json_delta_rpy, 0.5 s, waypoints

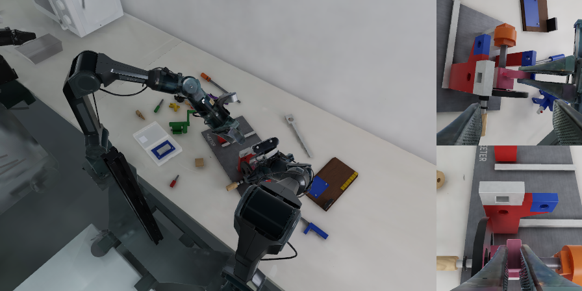R 298 -127 123, 24 64 -73, 94 -33 1, 11. L 286 -36 191, 21 -67 -71, -13 -74 66, 59. Camera -153 -356 907, 44 39 -81, 67 -75 0

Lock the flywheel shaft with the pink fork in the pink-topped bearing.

{"right": {"position": {"x": 0.8, "y": -0.9, "z": -11.2}, "rotation": {"roll": 0.4, "pitch": 0.2, "yaw": -0.5}, "grip": 0.00}, "left": {"grip": 0.60}}
